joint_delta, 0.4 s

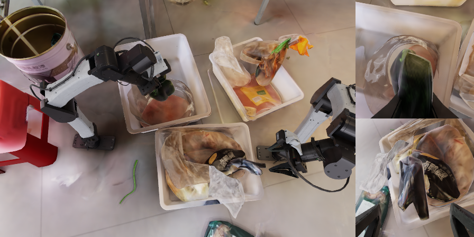R joints 155 55 81 -86 39 72, -105 -286 315, -9 73 -68, 94 -16 -31, 78. L joints -70 92 119 -84 -9 -9, 146 127 343, 33 -46 -82, -84 -54 -4, 22. Camera -282 28 1020, 39 2 -92, 6 -100 1

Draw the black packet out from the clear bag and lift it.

R418487441598458418501 L511477505486459495478
